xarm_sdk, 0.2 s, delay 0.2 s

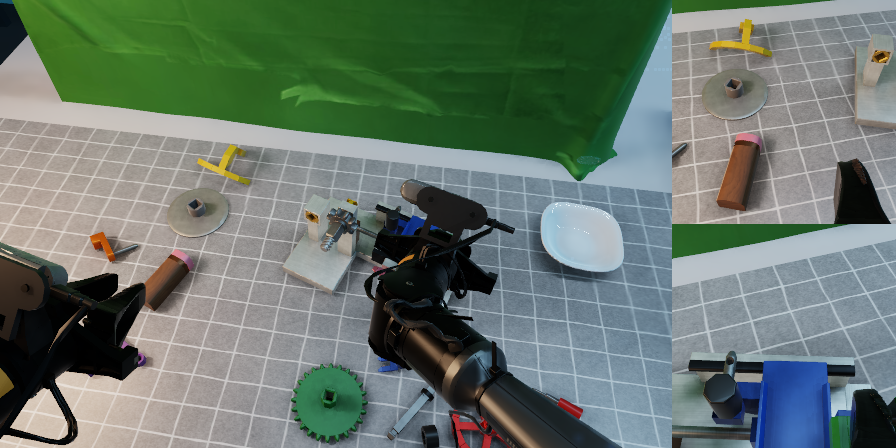R 456 -95 135, 78 -27 -56, -31 -95 2, 11. L 270 236 243, 84 -18 -52, -21 -98 0, 27. Camera 93 -7 661, 57 9 -82, 16 -99 0
right.set_servo_cartesian([456.0, -94.7, 134.6, 177.7, -56.1, -16.4])
right.set_gripper_position(97)
left.set_servo_cartesian([270.4, 235.7, 242.6, 179.5, -58.8, -11.6])
left.set_gripper_position(227)

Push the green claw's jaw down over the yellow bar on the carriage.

right.set_servo_cartesian([456.0, -94.6, 134.6, 177.7, -56.1, -16.5])
right.set_gripper_position(204)
left.set_servo_cartesian([277.4, 214.2, 237.1, 177.0, -58.9, -12.7])
left.set_gripper_position(161)
